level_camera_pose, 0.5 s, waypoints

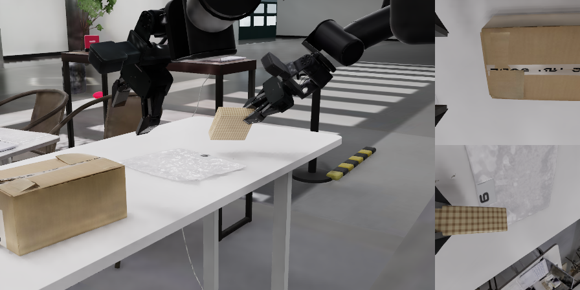R 84 257 1333, -76 60 24, -23 -60 77, 24. L -166 188 944, -39 85 35, -63 -53 57, 75. Camera 373, 0 25 97, 100 0 0
R521564583424560524477440577024 L459547486461585535437447557075

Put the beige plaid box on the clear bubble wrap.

R496568566412539528476414545016 L459547486461585536437447557075
